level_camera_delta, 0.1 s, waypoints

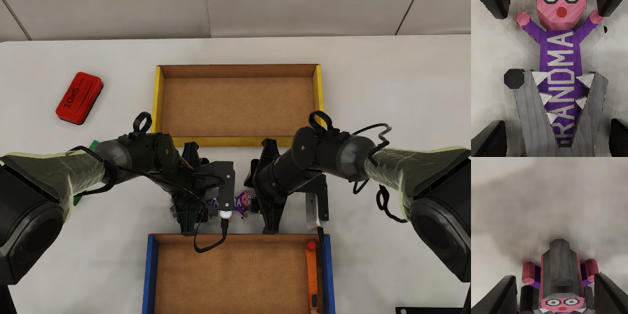R 12 823 277, -42 91 1, -2 0 -100, 45. L -71 838 276, 31 95 0, 0 0 -100, 65. Camera 857, -2 92 40, 100 2 0

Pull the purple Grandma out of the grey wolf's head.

R500501498500498500499 L500501499500500500501
